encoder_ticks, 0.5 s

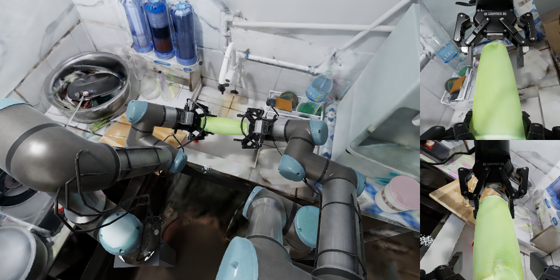R joints 61 -125 150 -120 -35 61, 367 -91 214, 45 69 -57, 86 -17 48, 87. L joints 57 -84 140 -194 -127 -115, 391 0 204, 16 -83 -53, -85 15 -50, 61. Camera -136 36 986, 51 -3 -86, -4 -100 1
2738,620,3756,687,1654,2740,87,2693,1092,3645,-162,600,740,61

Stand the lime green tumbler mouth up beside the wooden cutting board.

2652,537,3713,937,1654,2589,88,2693,1092,3645,-161,600,740,21
